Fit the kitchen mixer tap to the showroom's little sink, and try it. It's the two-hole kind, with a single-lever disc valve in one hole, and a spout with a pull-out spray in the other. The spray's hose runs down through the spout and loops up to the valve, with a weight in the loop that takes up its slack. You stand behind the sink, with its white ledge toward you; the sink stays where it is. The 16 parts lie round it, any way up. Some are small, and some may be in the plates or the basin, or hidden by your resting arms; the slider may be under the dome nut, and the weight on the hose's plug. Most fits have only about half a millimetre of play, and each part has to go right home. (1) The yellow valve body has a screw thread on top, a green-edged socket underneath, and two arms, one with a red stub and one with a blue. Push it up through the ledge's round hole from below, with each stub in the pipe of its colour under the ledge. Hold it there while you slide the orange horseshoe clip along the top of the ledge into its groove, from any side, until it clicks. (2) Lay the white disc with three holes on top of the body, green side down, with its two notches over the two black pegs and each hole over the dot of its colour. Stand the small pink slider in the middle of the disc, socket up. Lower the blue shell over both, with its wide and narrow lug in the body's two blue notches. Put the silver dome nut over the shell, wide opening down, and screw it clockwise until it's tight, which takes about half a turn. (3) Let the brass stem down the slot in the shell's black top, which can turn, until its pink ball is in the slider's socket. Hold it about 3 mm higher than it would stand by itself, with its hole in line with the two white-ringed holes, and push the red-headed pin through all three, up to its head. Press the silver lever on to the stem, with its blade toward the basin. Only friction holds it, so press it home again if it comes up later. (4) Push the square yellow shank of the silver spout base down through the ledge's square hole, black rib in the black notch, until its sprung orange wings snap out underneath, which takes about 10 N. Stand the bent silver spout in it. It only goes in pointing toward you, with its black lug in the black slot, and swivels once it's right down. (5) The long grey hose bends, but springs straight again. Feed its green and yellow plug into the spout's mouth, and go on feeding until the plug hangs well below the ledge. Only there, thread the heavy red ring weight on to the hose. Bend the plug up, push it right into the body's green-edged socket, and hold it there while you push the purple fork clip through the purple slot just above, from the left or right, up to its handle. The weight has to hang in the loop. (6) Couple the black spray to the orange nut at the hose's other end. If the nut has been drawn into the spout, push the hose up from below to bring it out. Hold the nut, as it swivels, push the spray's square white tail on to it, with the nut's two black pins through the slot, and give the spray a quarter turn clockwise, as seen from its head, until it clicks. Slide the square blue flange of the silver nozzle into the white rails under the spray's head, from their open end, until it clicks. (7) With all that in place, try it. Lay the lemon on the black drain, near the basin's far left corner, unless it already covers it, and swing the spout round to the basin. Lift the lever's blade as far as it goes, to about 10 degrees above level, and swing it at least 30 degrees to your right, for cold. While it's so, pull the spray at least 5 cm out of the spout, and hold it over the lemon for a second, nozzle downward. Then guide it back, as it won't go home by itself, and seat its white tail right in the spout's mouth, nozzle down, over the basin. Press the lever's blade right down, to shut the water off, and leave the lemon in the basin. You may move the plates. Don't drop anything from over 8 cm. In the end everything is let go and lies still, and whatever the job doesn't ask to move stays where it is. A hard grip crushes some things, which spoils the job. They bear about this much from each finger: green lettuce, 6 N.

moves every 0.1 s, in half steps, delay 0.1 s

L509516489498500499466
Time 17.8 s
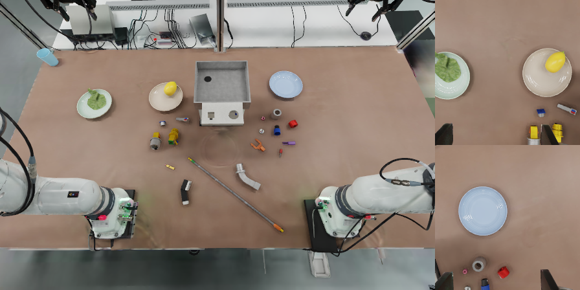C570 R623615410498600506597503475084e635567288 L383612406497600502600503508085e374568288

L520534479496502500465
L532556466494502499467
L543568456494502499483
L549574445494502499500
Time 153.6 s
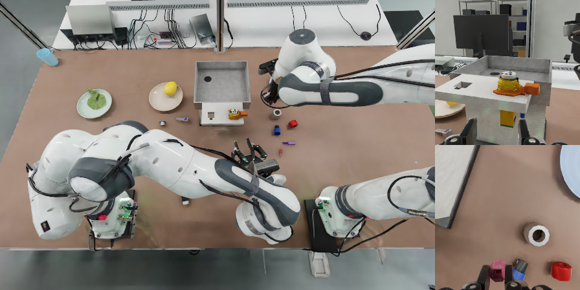C570 R561681370505600506593493537016e624566279 L522667317472518594596501528042e440603280

R414376425494530506490
R400392421493530508490
R391402421491528507490
R395424426490524508490
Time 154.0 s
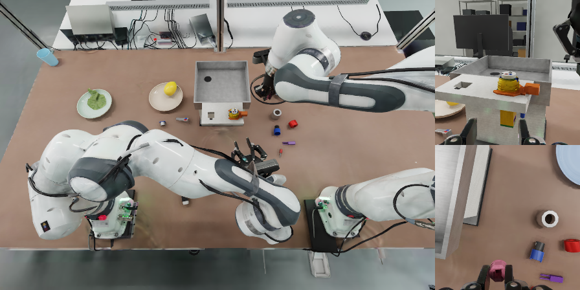C570 R550665363505600507597493524016e625565271 L522667317472518594596501528042e440603280

R403442432489520507490
R408458440489518507490
R430476453487512506490
R426484456485512505490
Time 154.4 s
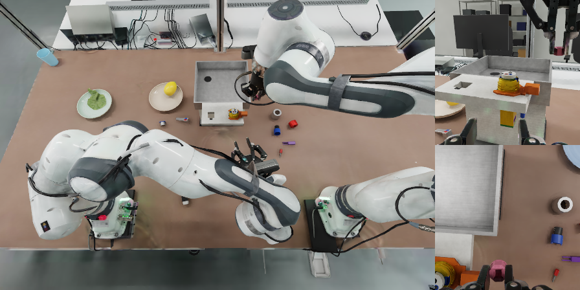C570 R535653354503600508599496510016e623565271 L522667317472518594596501528042e440603280

R426488456485510505490
R436490459486508503490
R438500463488506504490
R444508469489504503490
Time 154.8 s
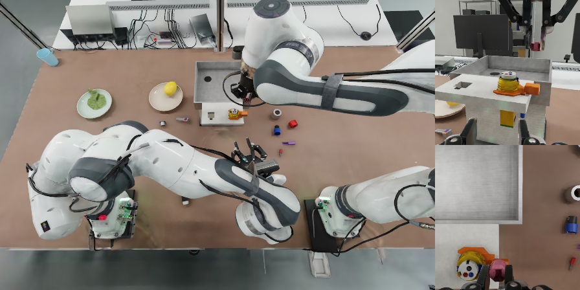C570 R525651350501600506600499504016e620566274 L522667317472518594596501528042e440603280

R459510475490502501490
R464514478493500500490
R470516484493500500490
R476512486
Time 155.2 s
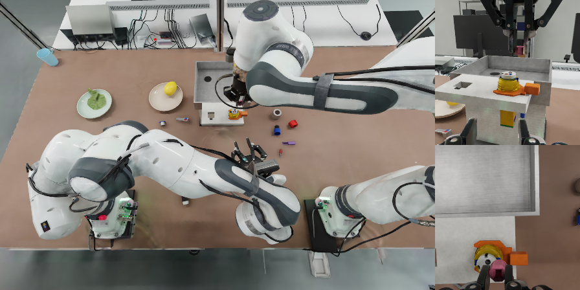C570 R520653348500600503600500501016e618567278 L522667317472518594596501528042e440603280

R479514488
R483514490
R485512491
R486512489
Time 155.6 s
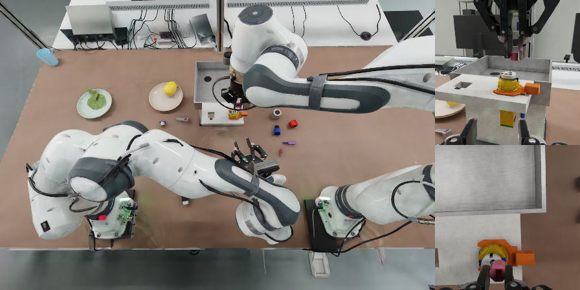C570 R518655347500600502600500501016e617568280 L522667317472518594596501528042e440603280

R486512489
R487510490
R488510488
R490508489
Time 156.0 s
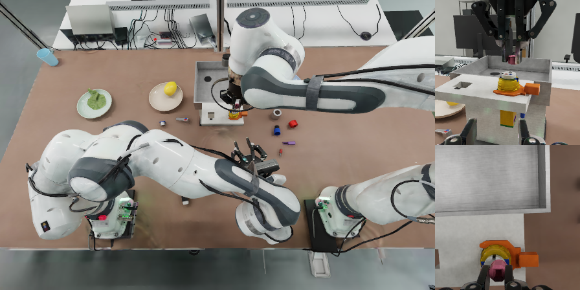C570 R517657347500600502600500501016e616568281 L522667317472518594596501528042e440603280

R490508489
R492506490
R493504489
R495502490
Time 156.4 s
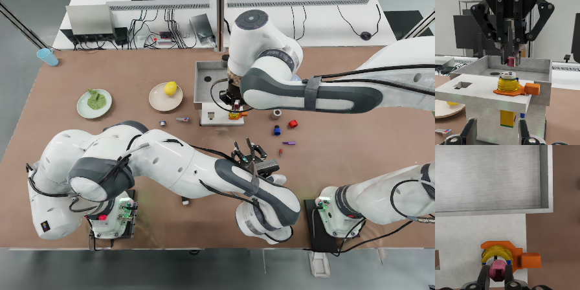C570 R516658347500600501600500501016e616568281 L522667317472518594596501528042e440603280

R495500490
R495500490
R495500490
R495500490
R495500490
R495500490
R497502493
hold
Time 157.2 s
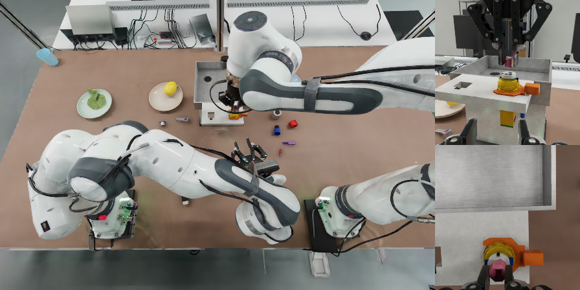C570 R515658346500600501600500502016e616568281 L522667317472518594596501528042e440603280

hold
hold
R500502500498500499490
R499504497497500498490
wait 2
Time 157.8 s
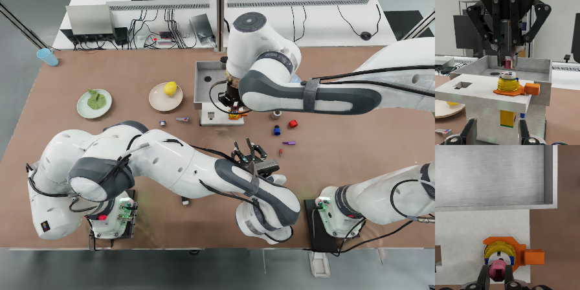C570 R515659346500600501600500502016e616568281 L522667317472518594596501528042e440603280

hold
hold
hold
hold
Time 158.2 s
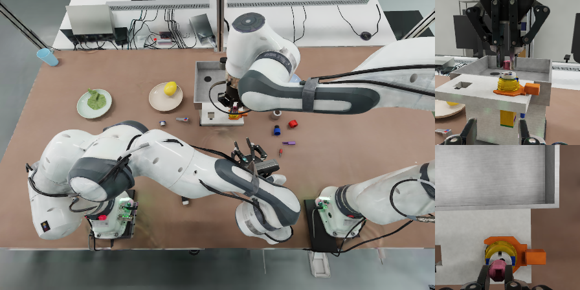C570 R515659346500600500600500502016e615569282 L522667317472518594596501528042e440603280

hold
hold
hold
hold
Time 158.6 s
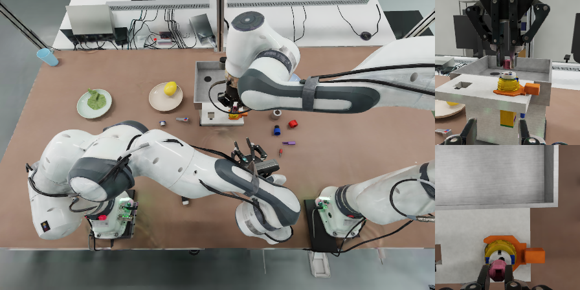C570 R515659345501600500600499502016e615569282 L522667317472518594596501528042e440603280

R502504501
R502506501
R502504501
R502504501
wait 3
R500504500
R500506500
R500506500
R500506500
R500504500
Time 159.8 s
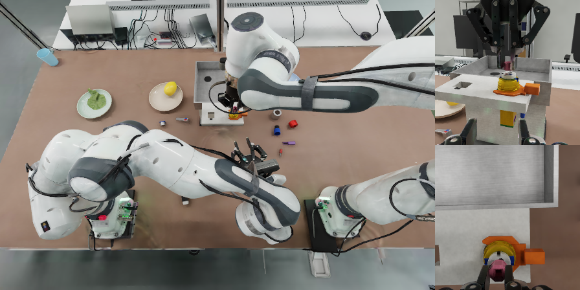C570 R515659345501600499600499502016e615569283 L522667317472518594596501528042e440603280

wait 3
R499504502
R499508502
R500508500
R500506500
R500504500
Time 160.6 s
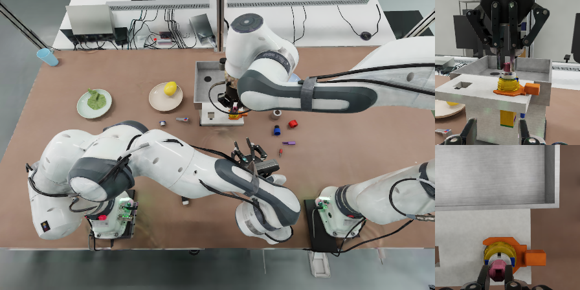C570 R515660346501600500600499502016e615569283 L522667317472518594596501528042e440603280

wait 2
R500504500
R501506498
R503506499
R503504499
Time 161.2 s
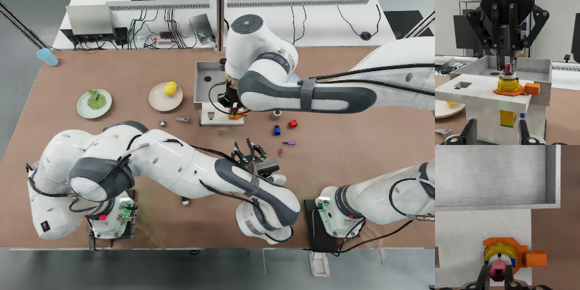C570 R515661346501600500600499502016e615569283 L522667317472518594596501528042e440603280

hold
hold
hold
R502502501
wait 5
R500500500500500500514
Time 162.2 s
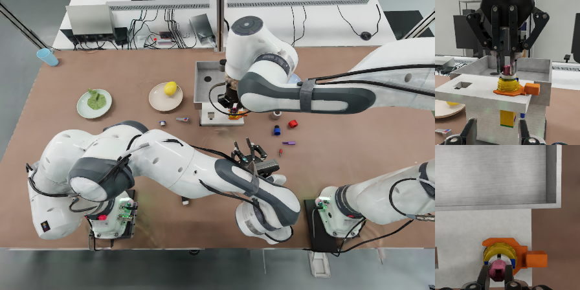C570 R515661346501600500600499502016e615569283 L522667317472518594596501528042e440603280

R500500500500500500510
R500500500500500500510
hold
hold
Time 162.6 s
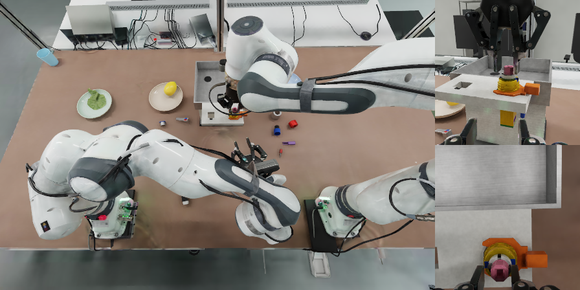C570 R515661346501600500600499502027e615569283 L522667317472518594596501528042e440603280

hold
hold
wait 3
R500478500500500500531 L486488503497508501500
R500456500500500500531 L472478509495514501500
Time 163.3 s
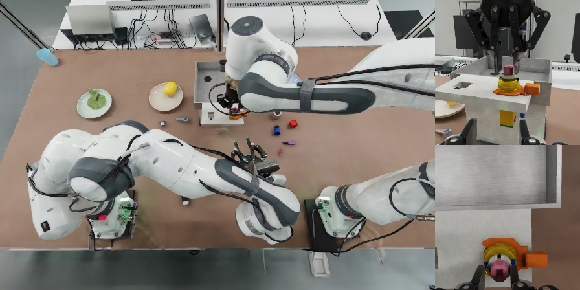C570 R515661346501600500600499502026e615569283 L522667317472518594596501528042e439602281

R512436507500488507531 L445462518487530502500
R523422512500474512519 L424450529480542502500
R538440514497460517506 L410446537477550503500
R547466512495452520500 L401444541480552507500
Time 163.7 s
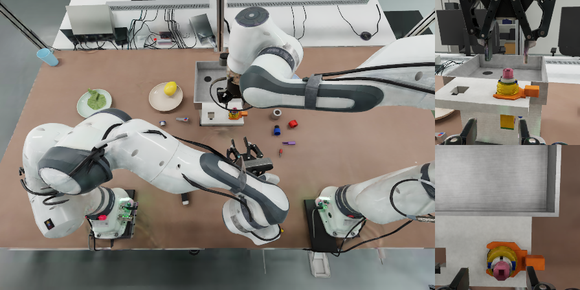C570 R515655348497600502600502508058e617568281 L518664318484524596599502516042e429591283

R550494509496450523500 L403454537484554507500
R550514507497448524500 L409464534486554508500
R547522503499448525500 L420472529487552506500
R546522502498448527500 L428472527490550505500
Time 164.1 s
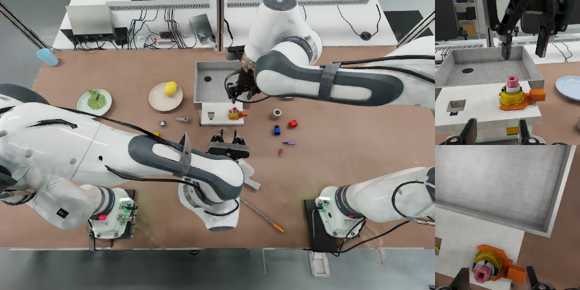C570 R522654352488599499594512532057e621566276 L509660324510537592599504487042e401571275

R546522502500448528500 L441472525491550504500
R545520503500448528500 L452474522490548501500
R543520502500448528500 L471482517488544500500
R540520503500448528500 L487494513488540500500
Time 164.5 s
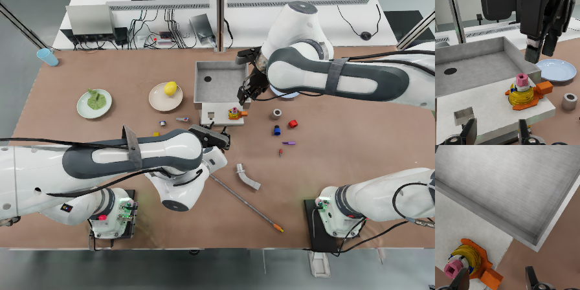C570 R529659355478597493581522555057e623565274 L500659329532545583592505462042e385565250

R537520504500448528500 L501508510487534502500
R536520503500450531500 L512514507488528500500
R533522503500450531500 L519514504488522497500
R533524503500448531500 L523516500489518496500
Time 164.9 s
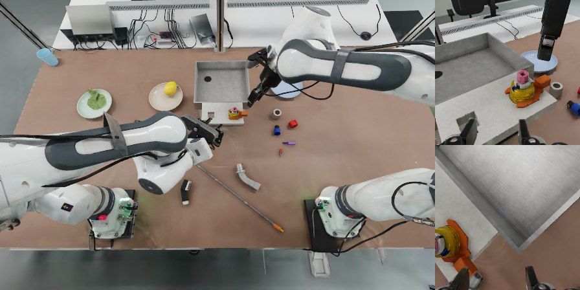C570 R535664357471595487564530571057e625565274 L497660332543549576585506448042e381566246

R531526502499448529500 L527516498489516496500
R527528502496448530500 L531514500489514496500
R524530503495448532500 L532512501489512496500
R522532506495448532500 L534508502489510496500
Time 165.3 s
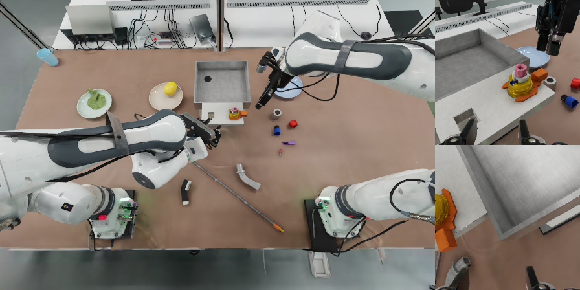C570 R542669358465591480540534585057e626565276 L497662332548550572581505442042e381565248

R521534508495446532500 L534506502489508496500
R518532509495446532500 L534504502490508497500
R514530511496448535500 L532502501491508495500
R511528513495448536500 L531502502491508495500
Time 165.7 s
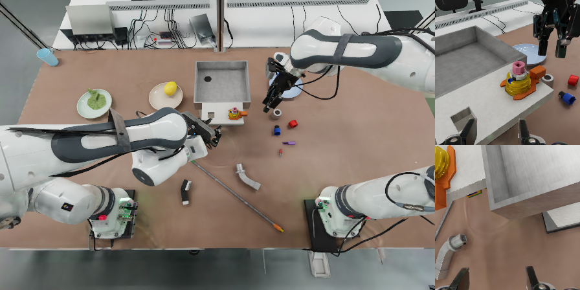C570 R550678359462587468510538592057e626567284 L497663332550552570580505440042e382565250

R512528514495448536500 L529500501491506495500
R511528516495448536500 L529500501491506495500
R511532516495448536500 L531500500491504495500
R515534518496448535500 L531498500491504495500
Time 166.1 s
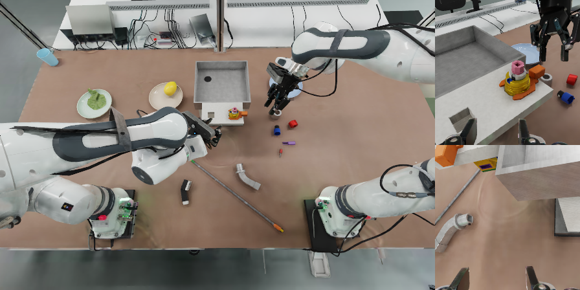C570 R556684359461581457481539590057e625570293 L497663333550552569579505439042e382565251

R520538517497446533500 L529498499491504495500
R525540517498446531500 L529498499491504495500
R527542516496444530500 L528500500491504495500
R527544516496444530500 L528500500491504495500
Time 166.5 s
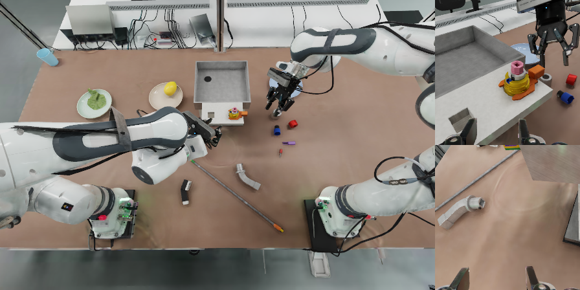C570 R561692360463576447455535582057e625575304 L498663333550552569579505439042e382565251

R527546516498444531500 L528500500491504495500
R527548516498446531500 L528500500491504495500
R528550515498446531500 L528498500491504495500
R528550515496446530500 L525500501493504496500
